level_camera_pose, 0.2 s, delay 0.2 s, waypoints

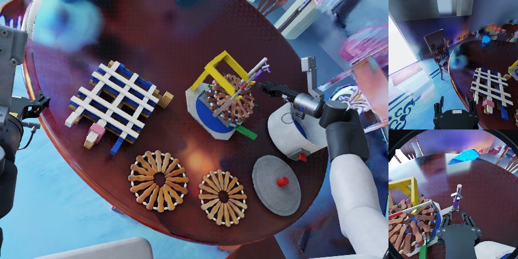R 584 573 623, -39 60 70, 87 0 49, 33. L -105 520 313, -10 58 81, 99 2 10, 70. Camera 697, 40 77 49, 89 -46 0
R646643406461560570587500549033 L474630328490558581599502510070

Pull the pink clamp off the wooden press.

R649636396461560570587500549034
